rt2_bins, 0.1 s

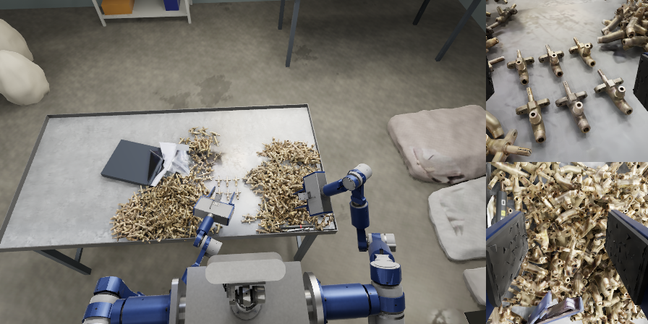R 411 -240 183, 23 38 -89, 96 6 28, 50. L 515 69 83, 85 -30 -44, -35 -94 -3, 86. Camera -92 12 1286, 54 -3 -84, -6 -100 0

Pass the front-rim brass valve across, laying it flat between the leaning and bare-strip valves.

0 128 128 128 128 128 128 106 127 129 130 128 128 128 0
